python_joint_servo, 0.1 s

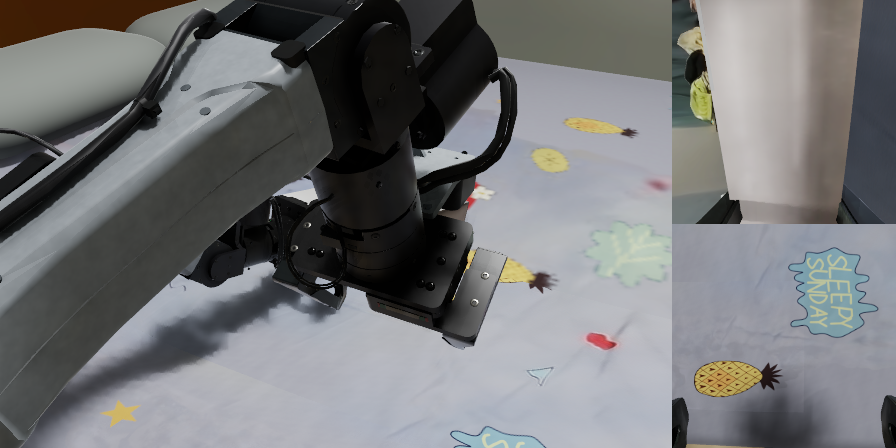R joints -12 77 97 -84 -7 -12, 274 -238 550, 45 3 -89, 3 -100 -2, 96. L joints -12 146 104 30 0 89, 683 60 339, 96 -19 -23, -22 4 -97, 38. Camera -104 -396 852, 76 42 -49, 49 -87 0
right.servo_j([-0.214, 1.346, 1.687, -1.466, -0.120, -0.202])
right.gripper.move(0.096)
left.servo_j([-0.210, 2.555, 1.810, 0.519, -0.004, 1.559])
left.gripper.move(0.038)

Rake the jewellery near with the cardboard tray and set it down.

right.gripper.move(0.098)
left.servo_j([-0.210, 2.348, 1.408, 0.668, -0.007, 1.569])
left.gripper.move(0.000)
